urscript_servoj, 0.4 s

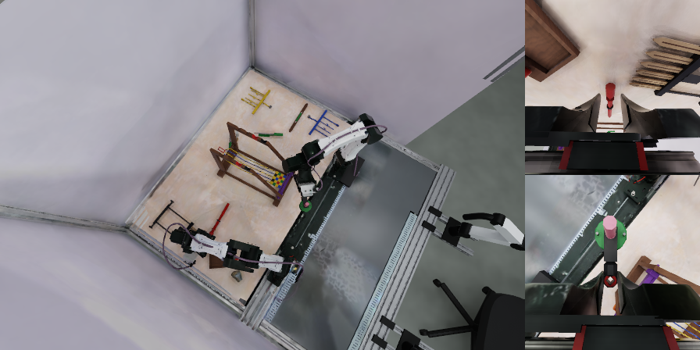R joints 53 85 69 -61 -42 -71, 102 -22 160, -45 54 -71, 78 63 -1, 25. L joints 17 121 89 -59 1 -79, 376 391 32, -1 0 -100, 99 11 -1, 39. Camera 128 300 1298, 15 -24 -96, -84 -54 1
servoj([0.9230, 1.4865, 1.1959, -1.0613, -0.7279, -1.2415]) # right
rq_move(184) # right
servoj([0.3010, 2.1050, 1.5543, -1.0325, 0.0115, -1.3742]) # left
rq_move(144) # left

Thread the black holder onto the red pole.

rq_move(255) # right
servoj([0.3022, 2.1158, 1.5050, -0.9671, 0.0106, -1.3470]) # left
